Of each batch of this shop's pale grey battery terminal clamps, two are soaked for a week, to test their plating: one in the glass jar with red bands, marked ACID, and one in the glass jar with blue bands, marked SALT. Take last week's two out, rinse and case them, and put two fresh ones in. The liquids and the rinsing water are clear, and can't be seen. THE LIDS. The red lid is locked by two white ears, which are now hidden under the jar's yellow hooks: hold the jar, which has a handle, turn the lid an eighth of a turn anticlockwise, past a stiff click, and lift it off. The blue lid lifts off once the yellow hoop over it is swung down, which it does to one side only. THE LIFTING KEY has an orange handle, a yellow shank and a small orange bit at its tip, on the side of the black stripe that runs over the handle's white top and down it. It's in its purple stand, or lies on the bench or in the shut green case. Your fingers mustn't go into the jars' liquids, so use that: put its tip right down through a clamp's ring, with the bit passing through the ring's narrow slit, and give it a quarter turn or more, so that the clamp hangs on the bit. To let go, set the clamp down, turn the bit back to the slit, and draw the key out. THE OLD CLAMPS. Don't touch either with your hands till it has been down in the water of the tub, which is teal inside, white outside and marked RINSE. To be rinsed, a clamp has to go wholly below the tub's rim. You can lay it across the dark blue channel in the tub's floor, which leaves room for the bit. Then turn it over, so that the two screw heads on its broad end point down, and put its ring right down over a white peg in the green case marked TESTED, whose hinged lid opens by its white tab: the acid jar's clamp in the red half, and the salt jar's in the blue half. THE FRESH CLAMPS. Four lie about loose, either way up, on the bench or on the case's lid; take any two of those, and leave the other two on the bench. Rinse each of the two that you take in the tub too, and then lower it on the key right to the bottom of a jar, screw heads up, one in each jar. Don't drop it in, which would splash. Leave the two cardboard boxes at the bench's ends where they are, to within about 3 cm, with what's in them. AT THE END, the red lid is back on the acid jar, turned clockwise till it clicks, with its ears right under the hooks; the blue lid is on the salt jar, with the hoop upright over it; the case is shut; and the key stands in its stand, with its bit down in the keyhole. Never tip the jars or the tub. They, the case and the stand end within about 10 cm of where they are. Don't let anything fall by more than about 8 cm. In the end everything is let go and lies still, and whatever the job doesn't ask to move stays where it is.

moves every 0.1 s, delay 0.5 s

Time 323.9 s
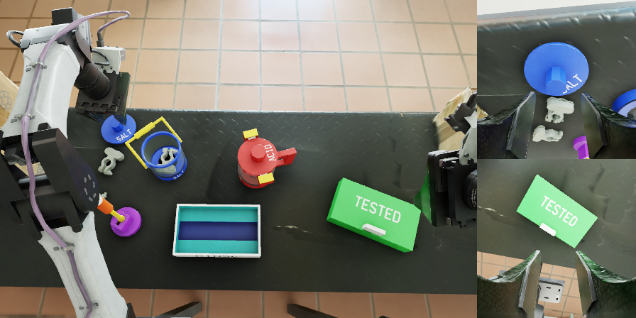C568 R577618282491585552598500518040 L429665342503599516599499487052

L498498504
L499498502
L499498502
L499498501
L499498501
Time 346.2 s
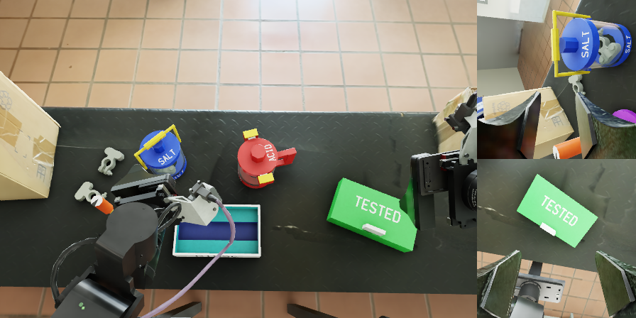C568 R577618282491585552598500518086 L461629295505545589537582457040

L491502473470480466540
L493500473471480465540
L493498475474481466531
L494497477476482468508
L498497481481487474505
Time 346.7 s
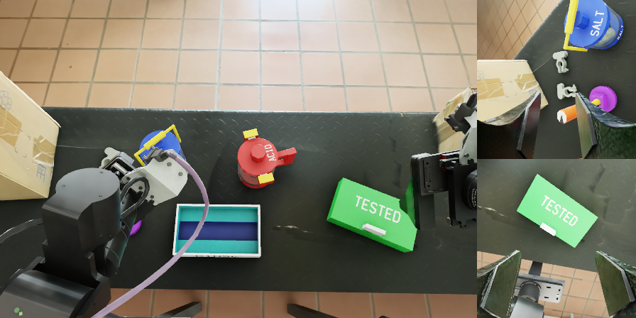C568 R577618282491585552598500518086 L451622292498566575574551457048

L501497485486490479500
L507501486490496485500
L509502487493499490500
L510502489495501493500
L508501492497501495500
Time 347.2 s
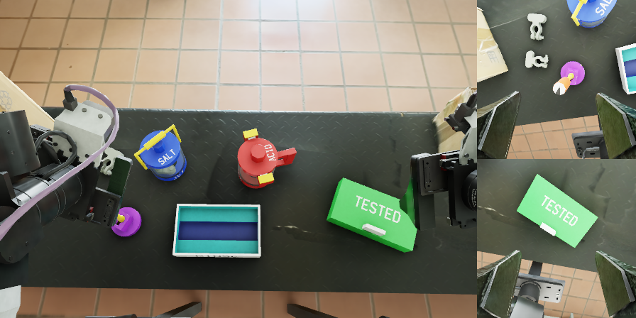C568 R577618282491585552598500518086 L442618289504582557595515472087

L506501494497501496500
L505500495498500496500
L504500495498500497500
L503501497
L502501498
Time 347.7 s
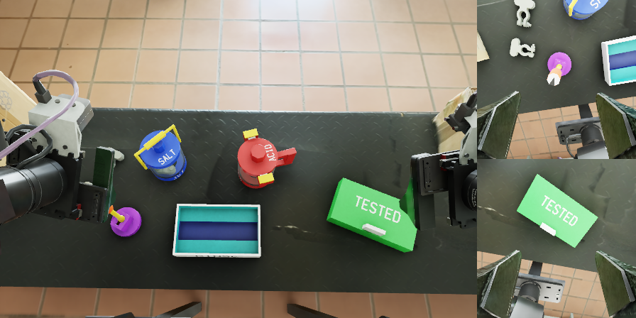C568 R577618282491585552598500518086 L443618287510585551597503475087

hold
hold
hold
hold
hold
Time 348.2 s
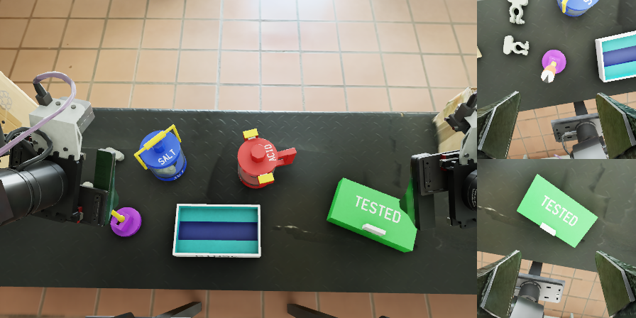C568 R577618282491585552598500518086 L444618286513586549597500475087

hold
hold
hold
hold
hold
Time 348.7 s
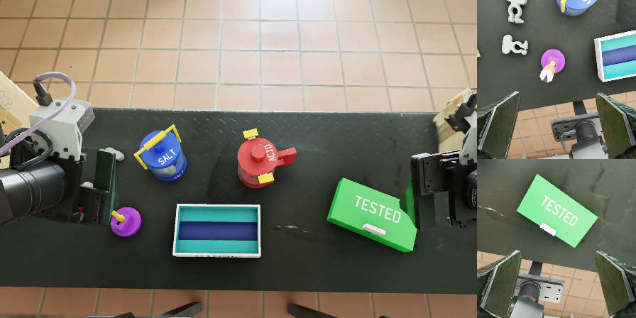C568 R577618282491585552598500518086 L444618286513586549597500475087

hold
hold
hold
hold
hold
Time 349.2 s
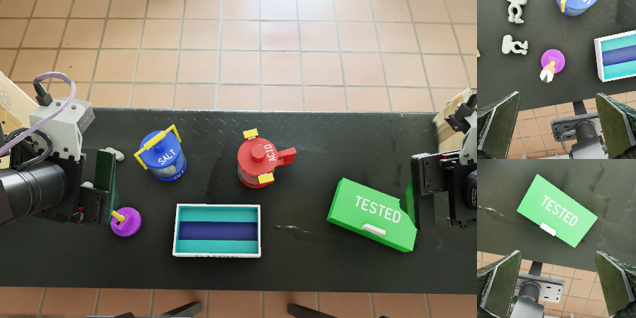C568 R577618282491585552598500518086 L444618286513586549597500475087

done
